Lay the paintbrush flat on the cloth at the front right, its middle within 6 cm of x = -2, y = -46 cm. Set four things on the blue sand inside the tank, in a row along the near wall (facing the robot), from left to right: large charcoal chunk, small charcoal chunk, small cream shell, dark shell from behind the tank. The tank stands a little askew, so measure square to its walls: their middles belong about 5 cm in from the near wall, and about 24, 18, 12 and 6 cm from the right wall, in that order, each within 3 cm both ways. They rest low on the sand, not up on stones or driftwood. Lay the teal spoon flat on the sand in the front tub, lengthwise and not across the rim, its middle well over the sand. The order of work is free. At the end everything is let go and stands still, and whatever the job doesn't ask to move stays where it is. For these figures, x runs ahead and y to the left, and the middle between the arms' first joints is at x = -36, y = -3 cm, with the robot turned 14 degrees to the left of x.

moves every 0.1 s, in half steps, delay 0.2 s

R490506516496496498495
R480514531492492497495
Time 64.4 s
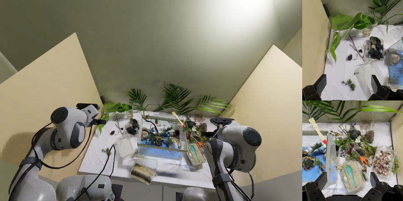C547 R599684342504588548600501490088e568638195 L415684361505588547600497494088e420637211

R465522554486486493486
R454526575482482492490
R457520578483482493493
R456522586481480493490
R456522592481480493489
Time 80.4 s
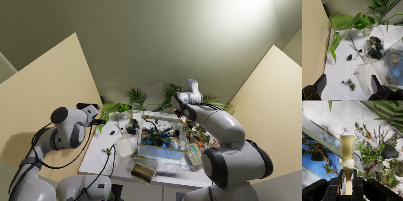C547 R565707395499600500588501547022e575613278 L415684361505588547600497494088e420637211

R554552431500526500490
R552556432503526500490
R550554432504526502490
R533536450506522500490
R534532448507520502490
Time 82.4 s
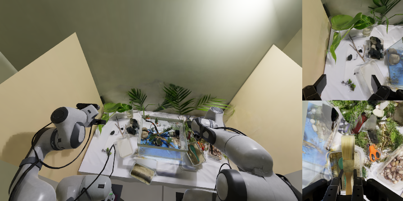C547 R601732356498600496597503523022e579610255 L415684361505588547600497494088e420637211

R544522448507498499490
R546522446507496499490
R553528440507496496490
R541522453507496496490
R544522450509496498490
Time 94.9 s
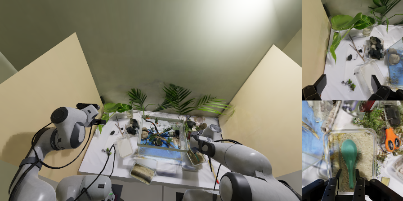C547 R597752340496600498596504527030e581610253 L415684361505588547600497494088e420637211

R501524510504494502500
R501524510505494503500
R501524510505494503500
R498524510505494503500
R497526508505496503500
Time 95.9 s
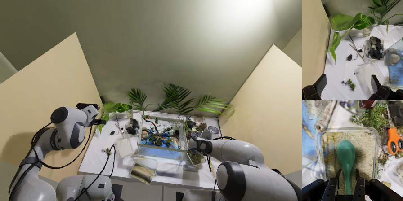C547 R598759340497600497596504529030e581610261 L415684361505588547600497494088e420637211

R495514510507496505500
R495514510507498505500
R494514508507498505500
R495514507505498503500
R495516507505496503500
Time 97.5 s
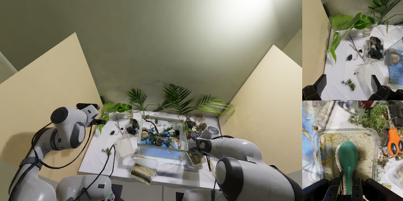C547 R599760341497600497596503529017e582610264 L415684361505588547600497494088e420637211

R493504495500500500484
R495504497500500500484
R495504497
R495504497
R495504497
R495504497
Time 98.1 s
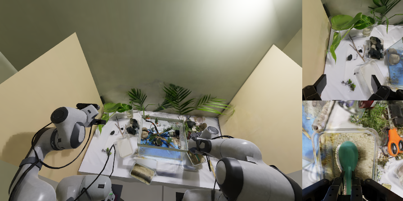C547 R599760341498600497596503529016e582610264 L415684361505588547600497494088e420637211

R495504497
R496504495
R496504495
R498504494
R499504496
R499504496
R499502496
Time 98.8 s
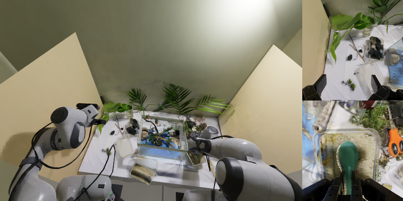C547 R598761340497600497596503529016e582610263 L415684361505588547600497494088e420637211

R499502496
R499502496
R499502496
R499502496
R499502496
R499502496
R499502496
R499502496
R499502496
R500502497
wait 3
R500486497
R500472497
R502440499
R501412502
R501384507
R501368510504498502490
R488352505504494502490
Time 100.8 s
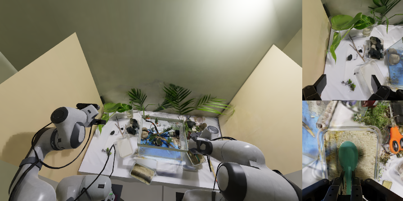C547 R598757339497600495596504529016e581610258 L415684361505588547600497494088e420637211

R477342499504490499490
R460334490504484499490
R447328485504480499490
R432332477504474499490
R421338471504470499490
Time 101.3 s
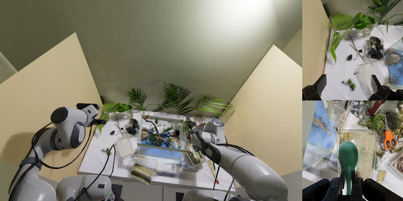C547 R594735338496600495594505534016e580613237 L415684361505588547600497494088e420637211

R413368468504468499490
R409394466506466500490
R407418464504466502490
R429440474503474503490
R427462471501472504490
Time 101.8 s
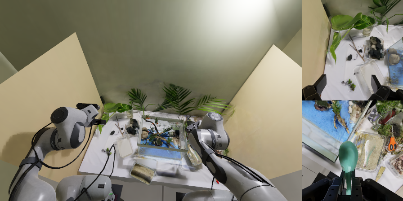C547 R581713332499600496587502549016e581620218 L415684361505588547600497494088e420637211

R423480467501468504490
R409492460500462506490
R424492465501468504490
R424498465501470504490
R421504465501470504490
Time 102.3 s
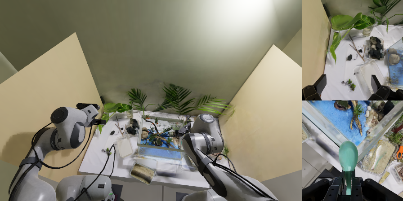C547 R568710326500600496578502562016e585624212 L415684361505588547600497494088e420637211

R412512463501468504490
R425508473501474504490
R422512478504474505490
R419518484504476505490
R409524481504476505490
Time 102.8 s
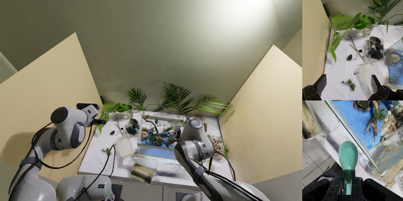C547 R556715319501600495568503573016e589625210 L415684361505588547600497494088e420637211

R423518485504480505490
R420522488503482503490
R414526490501484504490
R403532490501484504490
R418526492500488503490
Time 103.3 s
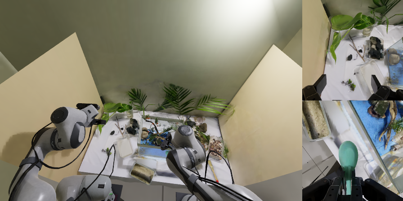C547 R544720315501600497559502581016e592625212 L415684361505588547600497494088e420637211

R417530493500490503490
R411532493500490503490
R401538491498490504490
R415530492498492504490
R413534492498492504490
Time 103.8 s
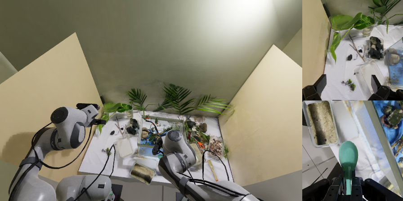C547 R532727313501600497553501585016e591621218 L415684361505588547600497494088e420637211

R407534494498492504490
R397538492498492504490
R410528494497492503490
R403530492497492503490
R396532493495492504490
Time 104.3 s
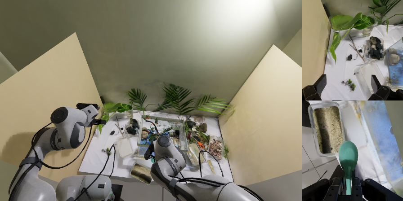C547 R521736310502600498548501588016e586616228 L415684361505588547600497494088e420637211

R386538491497492505490
R401530491495494504490
R400536489495494504490
R399540491495492504490
R393546490495492504490
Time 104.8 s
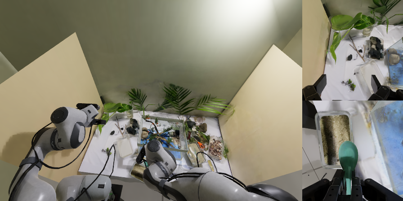C547 R509743308502600499543500590016e578612239 L415684361505588547600497494088e420637211

R411534493495494504490
R424540498495494504490
R436542503497496503490
R443544505
R450536504
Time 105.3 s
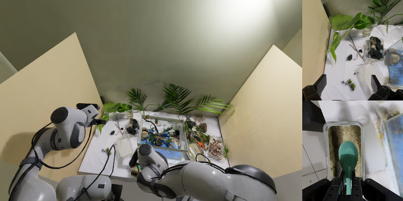C547 R498752305502600498540501592016e569611250 L415684361505588547600497494088e420637211

R456532507
R461524510
R465520512
R468516512
R468508512
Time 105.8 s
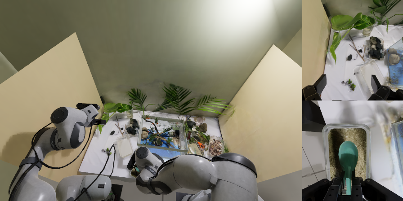C547 R495759304502600497539502592016e563611259 L415684361505588547600497494088e420637211

R468506512
R469508514
R471510512
R471506512
R472502511
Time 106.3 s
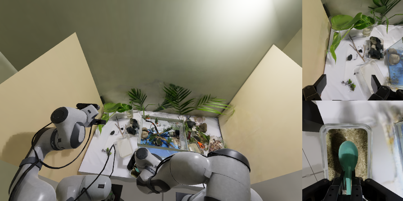C547 R495763304502600497539502592016e561612263 L415684361505588547600497494088e420637211

R471496512
R471492512
R471492512
R471492512
R471492512
